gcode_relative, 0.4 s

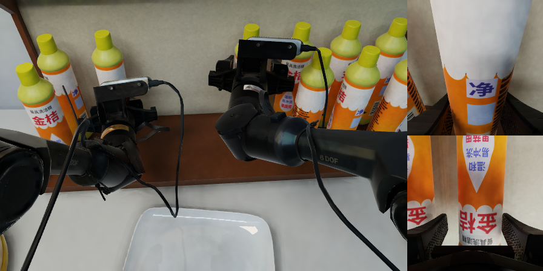R 557 -57 181, 97 -17 -16, 17 99 -1, 71. L 547 207 100, 95 21 -22, 21 -98 -1, 43. Camera 22 32 550, 69 0 -72, -1 -100 -1

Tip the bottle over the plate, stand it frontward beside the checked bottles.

T1 G91 G1 X-35.4 Y2.7 Z4.8 A-0.1 B0.0 C0.0 S72.1
T2 G91 G1 X-4.4 Y-2.3 Z30.0 A0.1 B-0.2 C0.0 S0.0
